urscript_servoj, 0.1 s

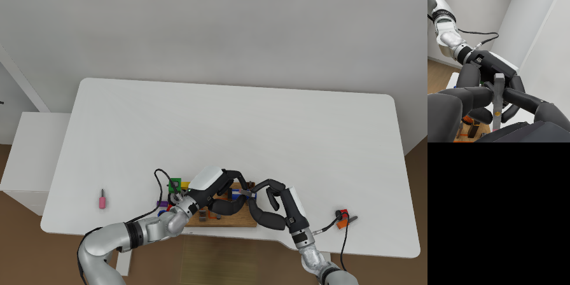R joints -26 -69 90 14 50 -71 -28, 320 -131 258, 29 96 4, 87 -28 40, 11, tips -11 98 187, -10 125 189, -17 98 120, -37 101 116, -58 103 121. L joints -71 46 -97 -8 -45 3 30, 345 -117 208, 3 -88 -47, 92 -16 36, 11, tips -6 90 194, -6 117 197, 5 92 124, 26 97 121, 46 101 126. Camera -3 -30 1193, 45 0 -89, 0 -100 0
servoj([-0.4513, -1.2120, 1.5719, 0.2519, 0.8726, -1.2424, -0.4843]) # right
rq_move(225) # right
set_thumb([-0.011, 0.098, 0.187]) # right
set_index([-0.010, 0.125, 0.189]) # right
set_middle([-0.017, 0.098, 0.120]) # right
set_ring([-0.037, 0.101, 0.116]) # right
set_little([-0.058, 0.103, 0.121]) # right
servoj([-1.2318, 0.8099, -1.6855, -0.1385, -0.7810, 0.0598, 0.5215]) # left
rq_move(228) # left
set_thumb([-0.006, 0.090, 0.194]) # left
set_index([-0.006, 0.117, 0.197]) # left
set_middle([0.005, 0.092, 0.124]) # left
set_ring([0.026, 0.097, 0.121]) # left
set_little([0.046, 0.101, 0.126]) # left

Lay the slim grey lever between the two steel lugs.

servoj([-0.4509, -1.2120, 1.5719, 0.2520, 0.8727, -1.2437, -0.4849]) # right
rq_move(185) # right
servoj([-1.2348, 0.8100, -1.6855, -0.1413, -0.7842, 0.0641, 0.5221]) # left
rq_move(255) # left
